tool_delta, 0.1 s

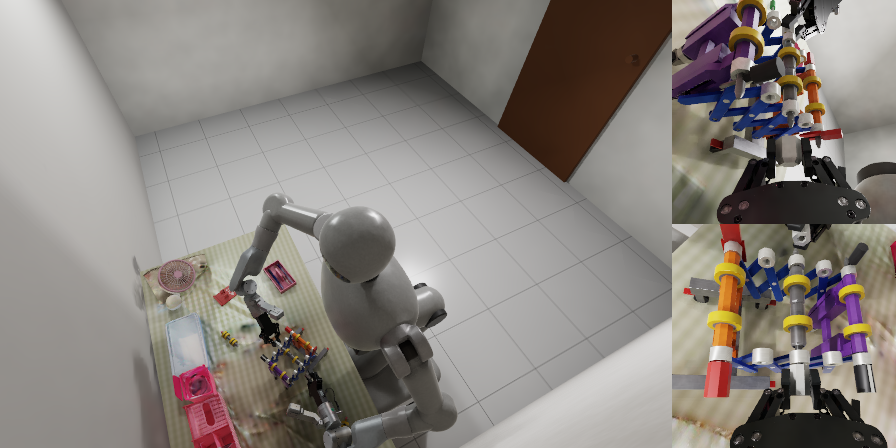R -244 1465 538, 45 65 -61, -60 -29 -75, 18. L -99 1471 408, -42 28 86, 31 -85 43, 23. Camera 1615, 0 79 61, 100 0 0

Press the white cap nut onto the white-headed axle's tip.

R500500500500500500488 L495505503497501498477
